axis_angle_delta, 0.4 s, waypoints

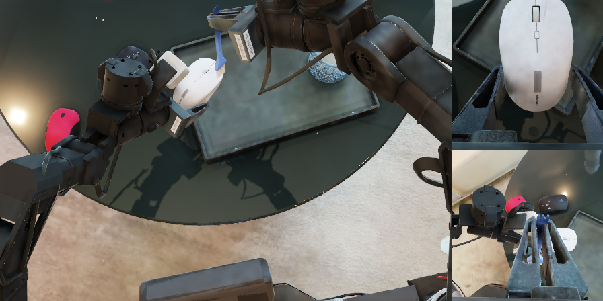R 433 -59 388, 47 71 -53, 61 -69 -38, 6. L 422 -2 145, 38 -66 -65, -81 -57 11, 60. Camera 100 -3 1081, 22 -4 -97, -20 -98 0

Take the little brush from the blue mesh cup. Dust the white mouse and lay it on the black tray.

right position: 0.0 0.0 0.0; rotation: -0.22 0.91 0.36 0.1; gripper: 0.0
left position: 6.4 -4.2 -6.8; rotation: 0.64 -0.06 -0.77 17.3; gripper: 1.8
